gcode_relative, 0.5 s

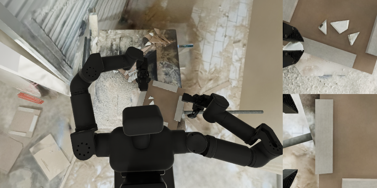R 237 -331 37, 5 16 -98, 95 -30 0, 108. L 377 -18 66, -20 0 -98, -2 100 0, 20. Camera -17 -7 1164, 30 0 -95, -2 -100 -1

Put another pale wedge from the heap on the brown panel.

T2 G91 G1 X-9.0 Y-49.9 Z-8.4 A0.1 B0.1 C7.0 S0.0
